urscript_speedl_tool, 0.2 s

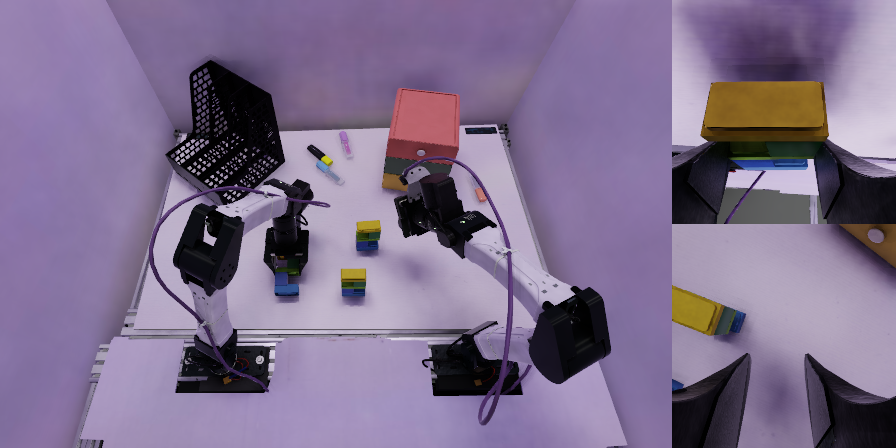R 162 804 499, -33 66 68, 90 0 43, 43. L -153 915 412, -6 98 -19, 100 6 2, 62. Camera 952, -2 86 52, 100 2 0

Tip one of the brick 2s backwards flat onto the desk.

speedl(in_tool([0.000, 0.000, 0.000, 0.00, 0.00, 0.00]), a=5) # right
rq_move(122) # right
speedl(in_tool([0.005, 0.001, 0.029, 0.02, -0.03, 0.00]), a=5) # left
rq_move(87) # left
